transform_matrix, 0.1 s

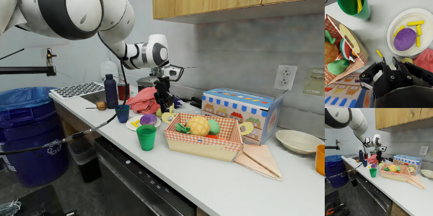R 699 203 80, 0 -11 -99, 12 99 -11, 32. Camera 175 -345 403, 63 68 -38, 73 -68 -2
matrix: -0.993 0.116 0.003 0.699 0.115 0.987 -0.115 0.203 -0.016 -0.114 -0.993 0.080; gripper: 0.032

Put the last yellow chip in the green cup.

matrix: -0.975 -0.220 -0.020 0.711 -0.217 0.970 -0.113 0.188 0.044 -0.106 -0.993 0.076
